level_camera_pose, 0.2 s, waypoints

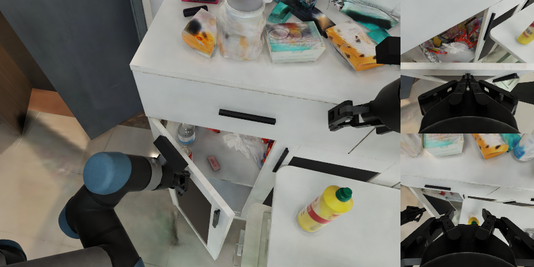R 282 376 263, 4 93 37, 100 0 -8, 74. L -44 657 294, 45 82 35, 61 1 -79, 1. Camera 1044, 0 84 55, 100 0 0
R571594316504593537600500492074 L489664323545582535561501421001

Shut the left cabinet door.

R571594316504593537600500491075 L493664326542582538567501426000
